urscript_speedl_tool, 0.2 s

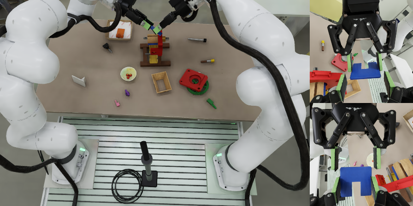R 18 787 668, -74 58 -34, 17 66 73, 60. L -10 781 681, 82 31 -48, -17 -67 -72, 76. Camera 1076, 1 92 38, 100 -1 0

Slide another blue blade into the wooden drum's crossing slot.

speedl(in_tool([0.000, 0.000, 0.000, 0.00, 0.00, 0.00]), a=5) # right
rq_move(198) # right
speedl(in_tool([0.002, -0.001, 0.021, 0.00, 0.00, 0.00]), a=5) # left
rq_move(37) # left
